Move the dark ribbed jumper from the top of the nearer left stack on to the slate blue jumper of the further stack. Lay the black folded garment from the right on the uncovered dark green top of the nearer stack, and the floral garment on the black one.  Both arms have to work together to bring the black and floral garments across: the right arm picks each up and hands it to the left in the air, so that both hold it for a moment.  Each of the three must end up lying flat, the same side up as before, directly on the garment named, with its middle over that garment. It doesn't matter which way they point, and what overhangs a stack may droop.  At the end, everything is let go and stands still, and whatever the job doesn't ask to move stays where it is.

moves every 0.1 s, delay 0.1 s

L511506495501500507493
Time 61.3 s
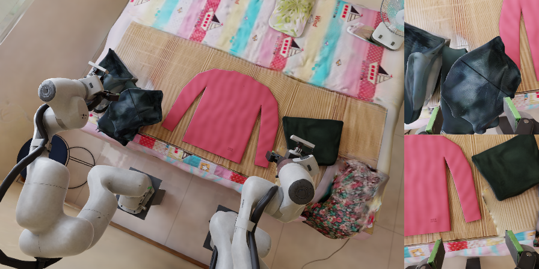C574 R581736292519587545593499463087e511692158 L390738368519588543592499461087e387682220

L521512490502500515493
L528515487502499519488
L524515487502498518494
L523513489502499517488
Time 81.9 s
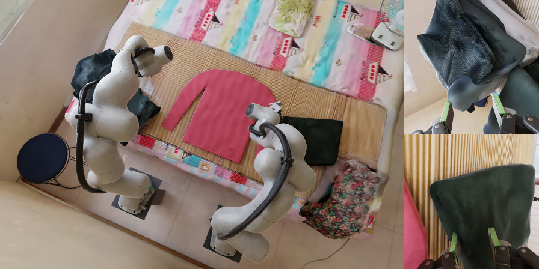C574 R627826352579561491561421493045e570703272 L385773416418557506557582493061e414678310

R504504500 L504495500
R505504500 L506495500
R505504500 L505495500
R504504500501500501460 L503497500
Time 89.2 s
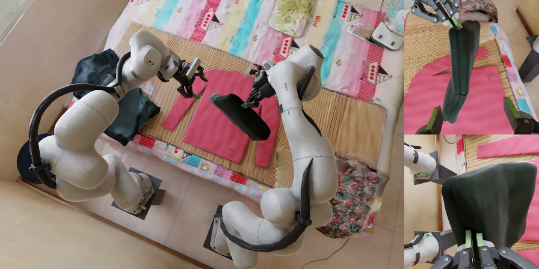C574 R541729347446582481528539588009e567677241 L499724362570565470459503409088e399666275

R490496499501495500492
R486495501501495500492
R490496501501496500492
R495497500501496500492
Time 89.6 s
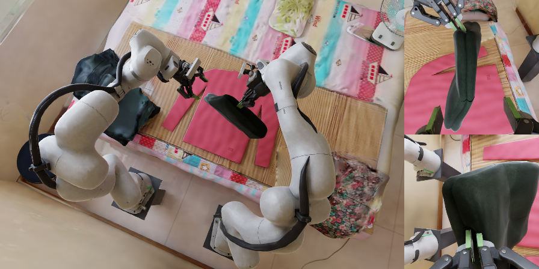C574 R535728346446582478521538590009e566678243 L499725362569566470459503409088e399666275

R496498500501497500492
R495497501501497500492
R495496501
R495497501501498500492
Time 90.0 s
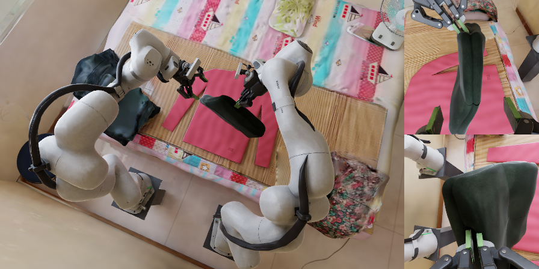C574 R532727346447581476517538591009e566678244 L499725362569566470459503409088e399666275

R497498501
hold
R502499501
R503499501
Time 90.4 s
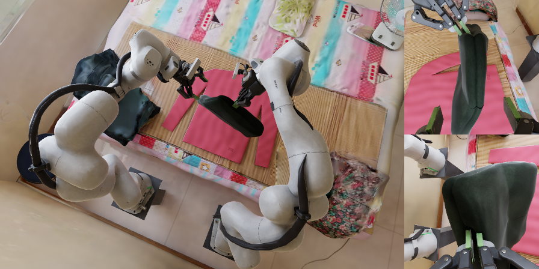C574 R531727346447581475515538591009e566678245 L499725362569566470459503409088e399666275

R502499501
hold
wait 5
L510509495
L520519489
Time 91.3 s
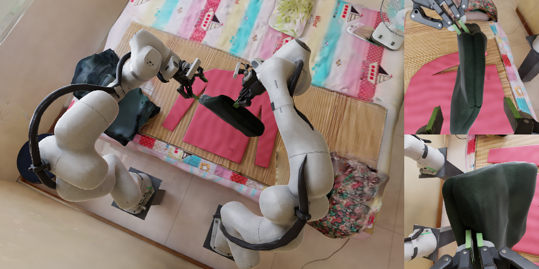C574 R531727346447581476515537592009e566678244 L499725361569566470459502409088e399666275

L527523487
L525521490
L520517492
L517515493
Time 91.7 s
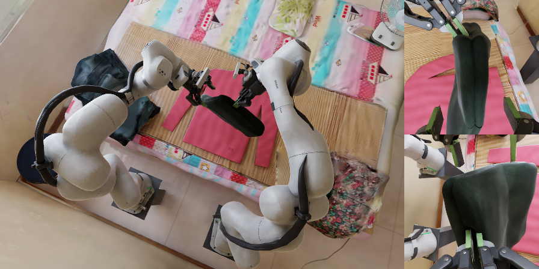C574 R531727346447581476516537592009e566678244 L508734356569566470459502409088e402666275

L511509496
L509507498
L509507498
L511509497
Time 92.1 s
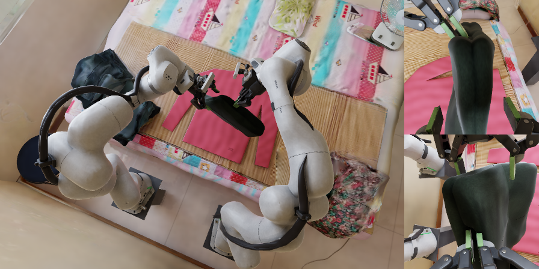C574 R531727346447581476516537592009e566678244 L512737355569566470459502409088e403666276

L509507498
L506504498
L506504498
L507505498
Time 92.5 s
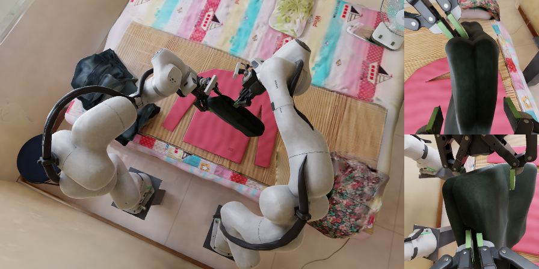C574 R531727346447581476516537592009e566678244 L515741353569566470459502409088e405666277

L507506499
L505504499
L503501500500500499460
L502500500500500499460
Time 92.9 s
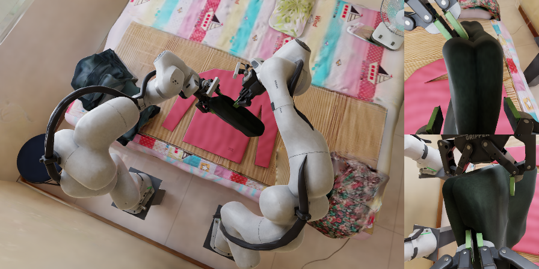C574 R531727346447581476516537592009e566678244 L517742352569566470459502409086e406666277

L501500501500500499460
L501500499499500499460
R498499501 L502500498499501500460
R498499501 L503500497499501500460
